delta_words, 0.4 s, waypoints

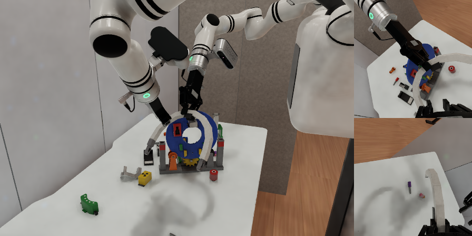R 27 268 719, -24 66 -71, -58 -69 -44, 17. L -39 253 643, 18 70 69, 61 47 -64, 25. Camera 515, 0 37 93, 100 0 0

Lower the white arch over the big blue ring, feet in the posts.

R right 0 tipaway 0 close 17 L right 5 down 17 near 9 tipaway 6 ccw 3 tipright 4 close 1
